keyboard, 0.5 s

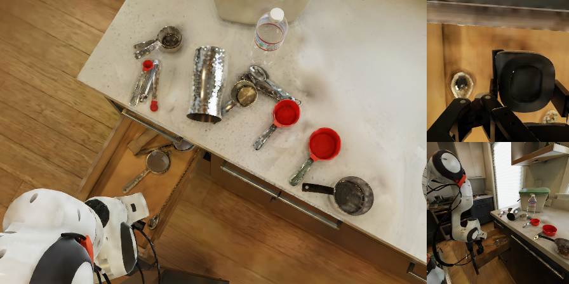R -241 1142 4, 0 100 0, -91 0 42, 54. Camera 884, 1 98 19, 100 -1 0

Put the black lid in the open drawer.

> f14 x39
